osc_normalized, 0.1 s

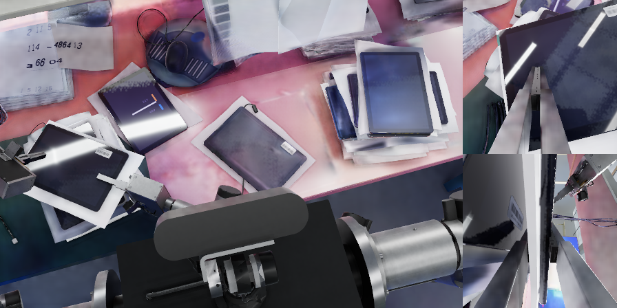R 387 238 121, 59 80 -9, 4 8 100, 12. L 482 381 127, 42 -50 -76, -77 -64 0, 0. Camera -84 31 1231, 39 -9 -92, -23 -97 0

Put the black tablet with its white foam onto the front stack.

[-0.003, 0.000, -0.006, 0.009, -0.015, 0.002, 0.48, 0.002, 0.000, -0.008, 0.001, 0.004, -0.001, 1.00]
